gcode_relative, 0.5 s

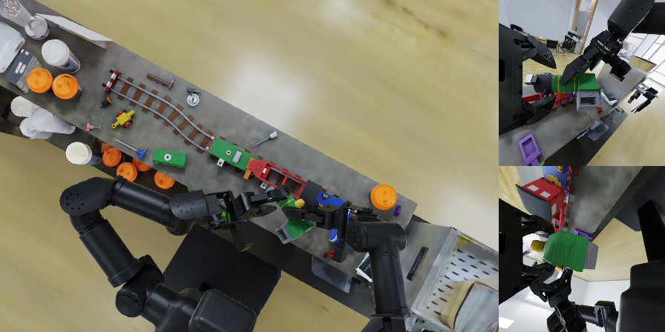R 421 -20 202, -26 80 -55, -45 40 80, 52. L 426 3 214, 51 -66 -55, -64 13 -76, 70. Camera 389 102 1438, 6 4 -100, 52 -85 0

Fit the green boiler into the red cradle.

T1 G91 G1 X0.0 Y0.0 Z0.0 A0.0 B0.0 C0.0 S11.3
T2 G91 G1 X-14.5 Y17.9 Z16.2
